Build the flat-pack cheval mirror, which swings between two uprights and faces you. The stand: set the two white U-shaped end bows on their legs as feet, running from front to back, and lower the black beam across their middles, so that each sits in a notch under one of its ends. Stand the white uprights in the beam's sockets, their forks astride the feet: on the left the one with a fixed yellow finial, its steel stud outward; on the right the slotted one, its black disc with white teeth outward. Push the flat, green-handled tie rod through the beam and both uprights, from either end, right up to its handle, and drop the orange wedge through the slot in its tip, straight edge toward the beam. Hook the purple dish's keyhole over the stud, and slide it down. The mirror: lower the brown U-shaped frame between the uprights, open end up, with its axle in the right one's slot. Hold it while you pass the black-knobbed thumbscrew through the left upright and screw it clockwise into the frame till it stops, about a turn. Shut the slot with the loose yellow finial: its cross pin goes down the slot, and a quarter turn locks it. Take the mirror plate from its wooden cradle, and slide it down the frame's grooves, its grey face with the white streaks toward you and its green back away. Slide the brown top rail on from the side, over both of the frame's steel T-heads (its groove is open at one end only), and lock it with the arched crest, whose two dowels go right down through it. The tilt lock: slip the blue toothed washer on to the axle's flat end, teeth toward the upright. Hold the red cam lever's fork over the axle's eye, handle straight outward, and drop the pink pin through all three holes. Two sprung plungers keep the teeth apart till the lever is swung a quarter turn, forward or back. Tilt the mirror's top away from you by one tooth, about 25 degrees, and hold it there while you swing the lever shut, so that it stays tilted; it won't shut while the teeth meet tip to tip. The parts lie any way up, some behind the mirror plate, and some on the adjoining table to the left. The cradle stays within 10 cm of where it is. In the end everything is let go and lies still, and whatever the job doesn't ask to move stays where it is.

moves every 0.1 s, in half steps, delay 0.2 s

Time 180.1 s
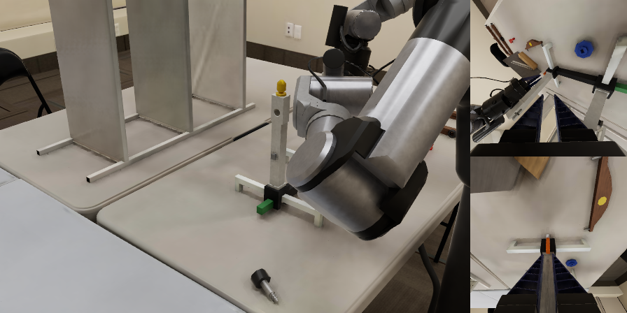C527 R563638545485598485576501435019e632535564 L554617504519565573431562462024e536576385

hold
hold
hold
hold
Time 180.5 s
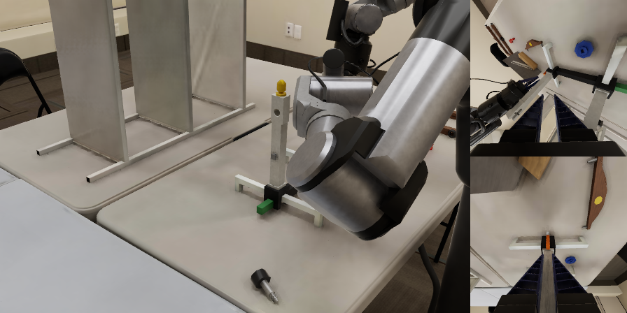C527 R564634545485598484576501435019e633533565 L554617504519565573431562462024e535576385

L497508490495504505500e494494501
L486526467484514518500e478480501
L469542439472528534500e460462501
L450550413463540543500e450446500
L431546393455544546500e446434500
L418534383453544544500e450428500
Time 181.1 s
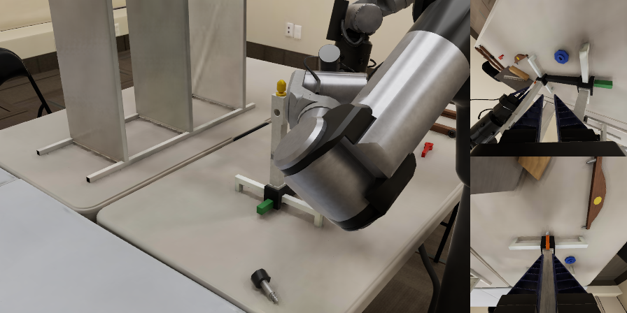C527 R564634545486598484576501435019e633533565 L549624494516579559417543465024e530570385

L418516389456540539500e460432499
L429502410465530530500e472444499
L457496445478520517500e484466500
L484496480491508505500e494488503
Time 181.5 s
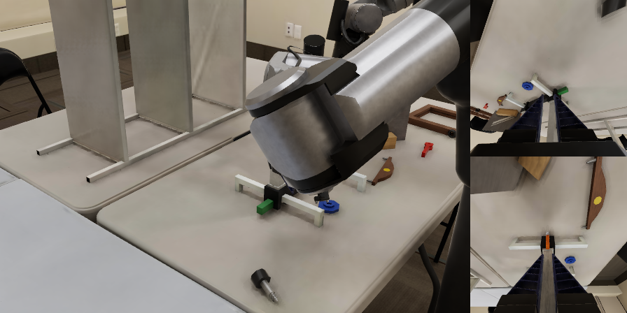C527 R564634545485598484576501435019e633533565 L532631470503596526401506486024e521557384

hold
hold
hold
hold
